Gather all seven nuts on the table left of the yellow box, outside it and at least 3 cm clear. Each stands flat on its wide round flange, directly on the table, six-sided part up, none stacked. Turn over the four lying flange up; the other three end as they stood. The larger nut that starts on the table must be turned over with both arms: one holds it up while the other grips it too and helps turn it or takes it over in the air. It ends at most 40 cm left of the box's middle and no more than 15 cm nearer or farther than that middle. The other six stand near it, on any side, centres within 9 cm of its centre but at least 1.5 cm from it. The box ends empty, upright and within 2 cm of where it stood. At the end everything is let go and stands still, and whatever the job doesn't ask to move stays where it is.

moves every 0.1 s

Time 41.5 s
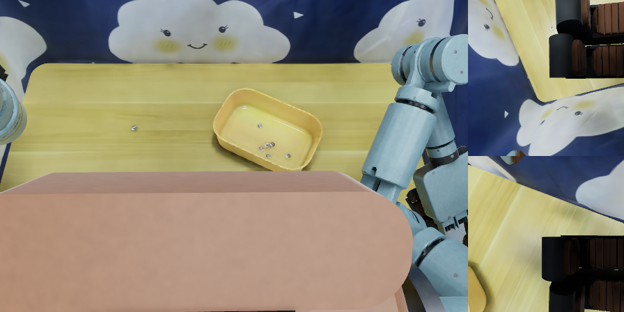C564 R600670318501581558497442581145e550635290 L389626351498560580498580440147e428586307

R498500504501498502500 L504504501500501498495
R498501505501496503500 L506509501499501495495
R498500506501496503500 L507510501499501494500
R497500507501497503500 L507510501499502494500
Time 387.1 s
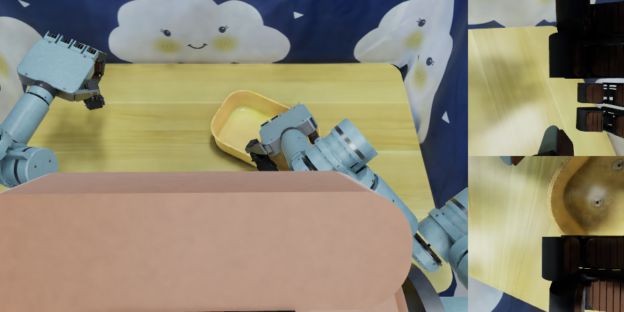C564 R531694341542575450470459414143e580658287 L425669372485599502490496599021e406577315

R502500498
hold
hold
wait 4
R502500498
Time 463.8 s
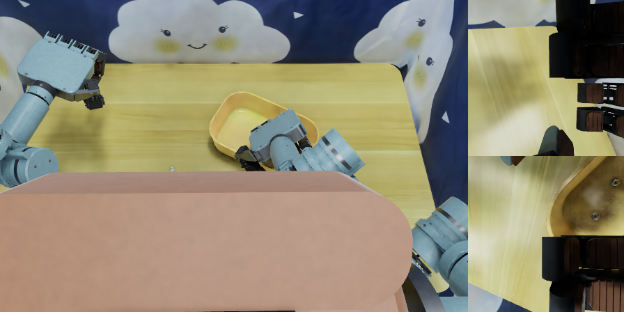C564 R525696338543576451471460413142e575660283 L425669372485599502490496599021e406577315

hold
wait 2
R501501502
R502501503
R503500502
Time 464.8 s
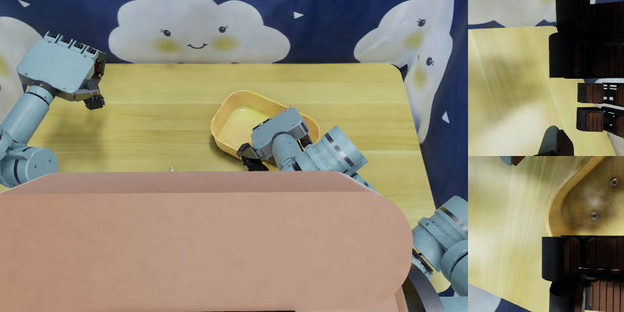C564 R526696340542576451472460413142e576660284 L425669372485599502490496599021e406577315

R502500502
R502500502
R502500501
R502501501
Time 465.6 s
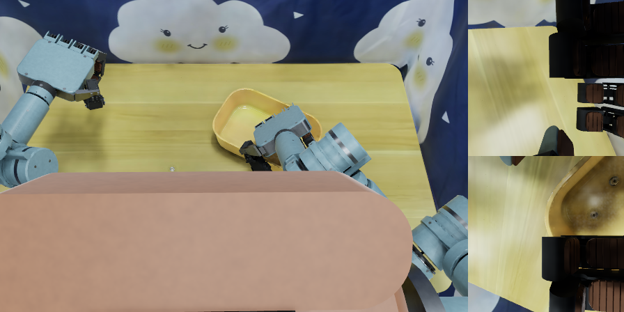C564 R527696341542576451472460413142e577659284 L425669372485599502490496599021e406577315

R502500502
R501500502
R501500501
hold
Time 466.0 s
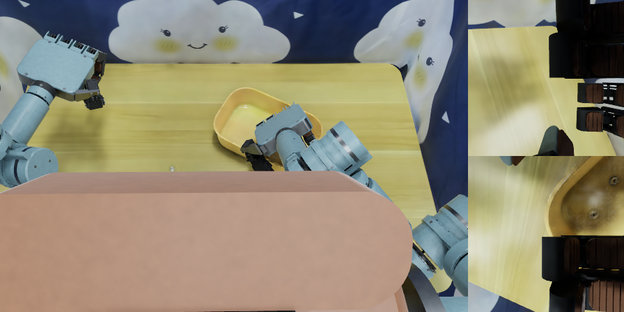C564 R528696342542576451471460413142e577659284 L425669372485599502490496599021e406577315

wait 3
R501498500
R500495500
R500492500
R500490500
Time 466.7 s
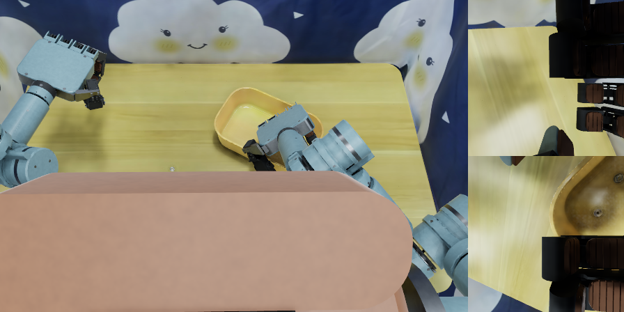C564 R529694341543575450471459414143e577659285 L425669372485599502490496599021e406577315

R499493499
R497498497
R497499496
R498499496
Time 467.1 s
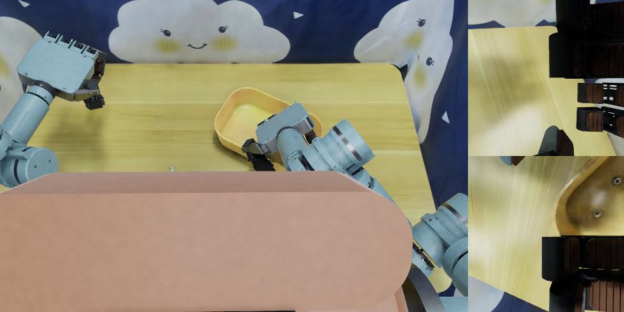C564 R529693341543576450471460413143e577659285 L425669372485599502490496599021e406577315

R498499497
R498499498
R498499498
R499499498
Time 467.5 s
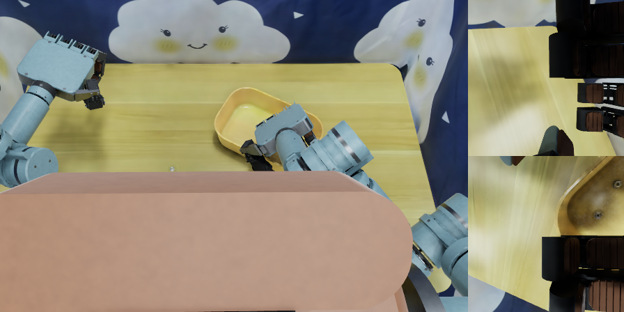C564 R528692340543576451471460413143e576659285 L425669372485599502490496599021e406577315

R499500498
R499500498
R498500498
R498500498
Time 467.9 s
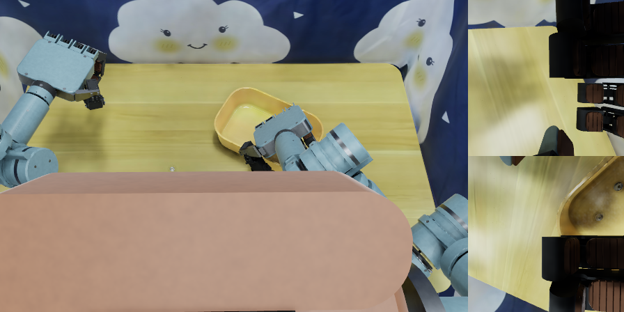C564 R527692339543576451471460413143e576659284 L425669372485599502490496599021e406577315

R499500497
R499499498
R499499498
R499500498
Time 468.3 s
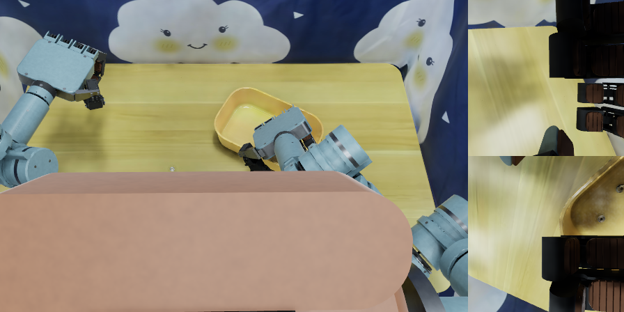C564 R527692338543576451471460413143e575659284 L425669372485599502490496599021e406577315

R498500498
R498500498
hold
hold
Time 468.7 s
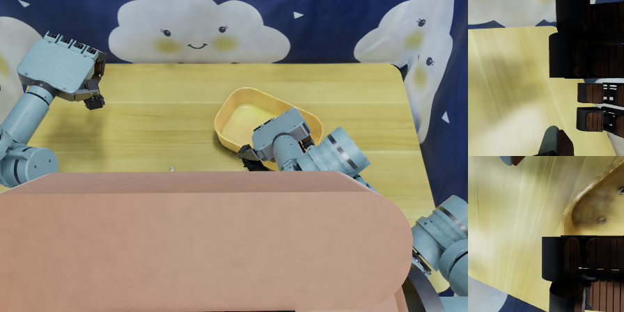C564 R526692337543576451471460413143e575659284 L425669372485599502490496599021e406577315

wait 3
R500500499
R499501498
R499501498
R499501498
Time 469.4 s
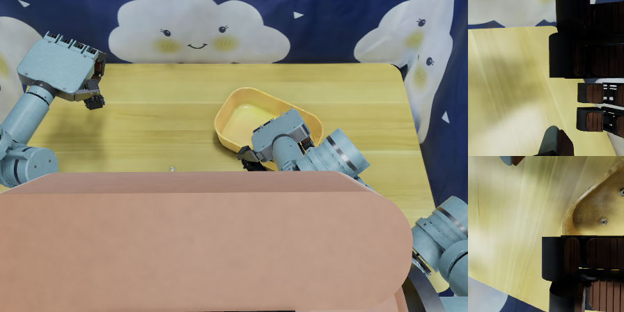C564 R526693336543576451471460413143e575659283 L425669372485599502490496599021e406577315

R499501498
R499501498
R499501498
R499501498
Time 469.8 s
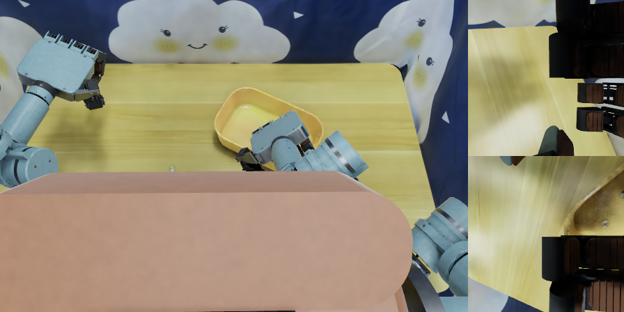C564 R526693336543576451471460413143e575660283 L425669372485599502490496599021e406577315

R499502498
R500502498
R500501498
R499501499
